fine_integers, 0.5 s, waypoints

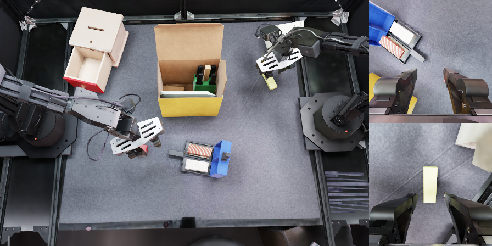R 171 -296 51, 0 -1 -100, 37 -93 1, 43. L -101 111 121, -13 -33 -94, -38 89 -26, 43. Camera -285 9 1010, 29 0 -96, -2 -100 -1
17119,-29565,5062,30766,5922,-98,4348,-10108,11059,12079,5379,-28686,4462,4284

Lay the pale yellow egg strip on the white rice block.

17112,-29567,5075,30771,5907,-112,4388,-8463,16219,11559,-2552,-28561,9153,4285
